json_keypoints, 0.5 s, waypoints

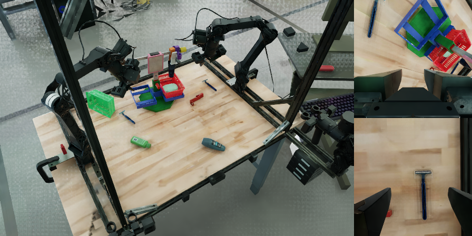R 145 -310 155, 27 0 -96, -5 -100 -1, 61. L 112 133 221, 2 -47 -88, 53 -75 41, 35. Camera -791 462 1036, 57 -36 -74, -53 -85 0
{"right": {"points": [113.0, -309.1, 270.2, 147.2, -269.1, 155.0, 143.3, -350.0, 154.3]}, "left": {"points": [109.5, 189.5, 326.8, 126.8, 112.9, 231.9, 97.6, 154.1, 209.4]}}

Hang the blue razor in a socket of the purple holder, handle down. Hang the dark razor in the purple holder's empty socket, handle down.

{"right": {"points": [210.7, -338.3, 189.7, 179.4, -295.6, 74.1, 177.7, -379.8, 74.2]}, "left": {"points": [117.2, 195.0, 196.1, 115.3, 161.1, 77.8, 101.3, 213.8, 75.5]}}
